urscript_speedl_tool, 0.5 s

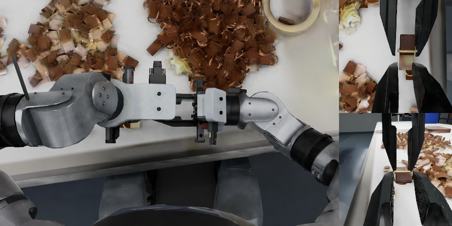R -43 641 54, -100 -3 2, 2 2 100, 20. L -64 635 55, 30 95 0, 0 0 -100, 14. Camera 715, -3 100 8, 100 3 0

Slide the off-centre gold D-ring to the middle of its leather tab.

speedl(in_tool([0.000, 0.000, -0.001, 0.01, 0.00, 0.00]), a=5) # right
rq_move(152) # right
speedl(in_tool([0.000, 0.000, 0.000, 0.00, 0.00, 0.00]), a=5) # left
rq_move(255) # left
